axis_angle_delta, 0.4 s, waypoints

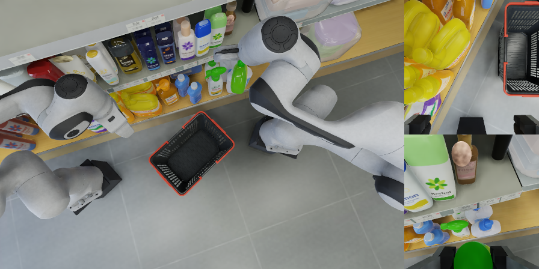R 228 -291 436, 40 -3 -91, -13 -99 -2, 31. L 167 181 310, -1 1 -100, -87 -50 0, 78. Camera -106 -70 1062, 18 -5 -98, -25 -97 0

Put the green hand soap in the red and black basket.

right position: -6.7 10.5 -7.5; rotation: -0.18 0.91 0.37 2.3; gripper: 2.0
